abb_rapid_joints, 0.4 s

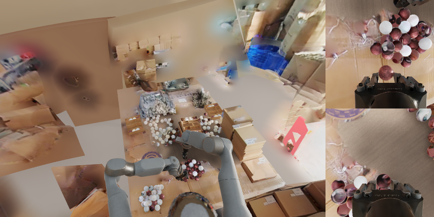R joints -146 -88 50 59 100 -34 -34, 579 -143 65, 0 0 -100, 88 -48 0, 36. L joints 170 68 -103 -94 -166 7 -48, 388 -112 78, 0 -38 -93, 9 -92 38, 36. Camera -51 68 1310, 70 -4 -71, -8 -100 -2
T_ROB_R: MoveAbsJ [-145.6,-88.3,50.2,59.4,99.9,-34.0,-33.8], vmax, fine, tool0;
T_ROB_R: g_MoveTo 36.2;
T_ROB_L: MoveAbsJ [170.5,68.0,-103.3,-93.6,-166.3,7.4,-47.9], vmax, fine, tool0;
T_ROB_L: g_MoveTo 36.2;

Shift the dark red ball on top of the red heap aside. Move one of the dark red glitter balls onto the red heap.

T_ROB_R: MoveAbsJ [-146.7,-88.0,51.2,58.2,97.8,-34.3,-34.9], vmax, fine, tool0;
T_ROB_R: g_MoveTo 24.9;
T_ROB_L: MoveAbsJ [171.5,69.0,-103.5,-91.9,-166.4,7.7,-46.7], vmax, fine, tool0;
T_ROB_L: g_MoveTo 25.1;
